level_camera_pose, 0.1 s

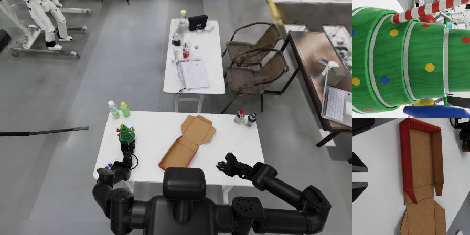R 288 1219 436, -56 71 43, 60 0 80, 15. L -343 1352 684, -17 26 95, 98 0 17, 62. Camera 1376, 1 84 55, 100 -1 0
R572805359444571543560500580015 L414838421483526595598500517062

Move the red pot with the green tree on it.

R572805359444571543560500580016 L414836421483526595598500517030
